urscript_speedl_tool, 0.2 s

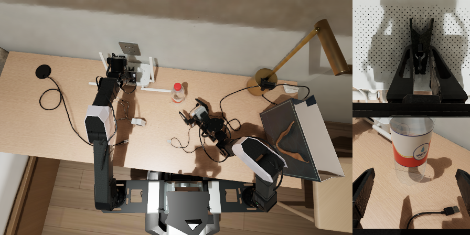R 59 761 219, -60 24 76, 78 -2 62, 93. L -238 809 411, 5 80 60, 100 0 -8, 18. Camera 865, 0 98 22, 100 0 0

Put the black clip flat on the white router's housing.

speedl(in_tool([-0.011, -0.014, 0.023, 0.02, 0.03, 0.05]), a=5) # right
rq_move(0) # right
speedl(in_tool([0.000, 0.000, 0.000, 0.00, 0.00, 0.00]), a=5) # left
rq_move(255) # left
